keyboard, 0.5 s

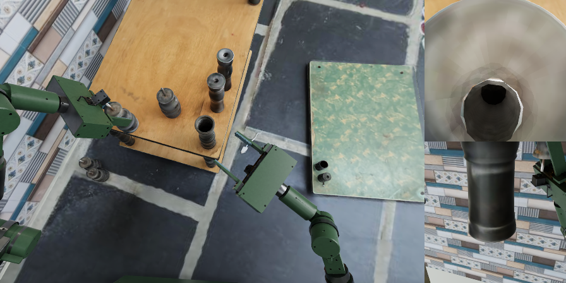R 21 556 145, -78 -11 62, -62 -1 -79, 85. L -272 557 247, 39 89 24, 63 -7 -77, 54. Base. Camera 1009, -4 96 29, 100 4 0

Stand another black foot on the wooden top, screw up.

L> d24 f8 w67 i2 q1 j3 x40
